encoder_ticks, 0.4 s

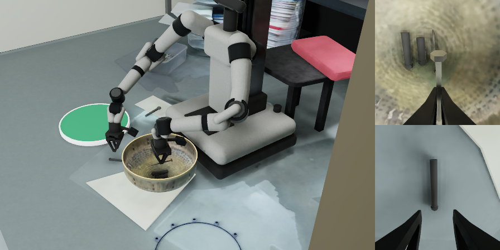R joints -29 37 -43 -72 -55 -27 -48, 482 -200 71, 16 17 -97, 66 72 23, 35. L joints -31 32 -47 -92 -67 -63 -68, 393 78 136, 0 0 -100, 27 96 0, 4. Camera 1105 1315 1300, -47 -68 -56, -82 57 0
1722,2469,1561,1226,1423,1745,1507,35,1690,2408,1508,998,1281,1327,1276,4

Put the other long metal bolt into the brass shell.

1743,2359,1615,1381,1308,1699,1569,37,1764,2340,1545,1082,1087,1307,1392,0
